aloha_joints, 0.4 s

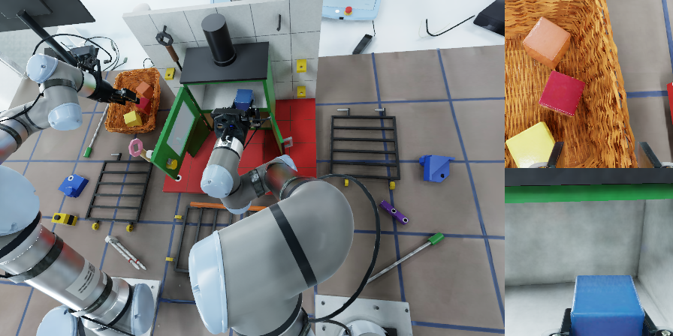R joints 119 -52 106 -217 -123 9, 650 -23 219, 96 -8 -27, -8 -100 1, 50. L joints -70 -116 -92 -46 74 21, 721 422 157, 32 -16 -93, -6 -99 15, 61. Camera 160 -198 895, 37 18 -91, 7 -98 -16
[-1.223, -2.024, -1.612, -0.803, 1.289, 0.364, 0.70, 2.079, -0.905, 1.847, -3.784, -2.142, 0.161, 0.57]

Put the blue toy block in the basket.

[-1.292, -2.030, -1.333, -1.575, 1.454, -0.135, 0.69, 2.183, -1.089, 2.081, -3.859, -2.128, 0.079, 0.11]
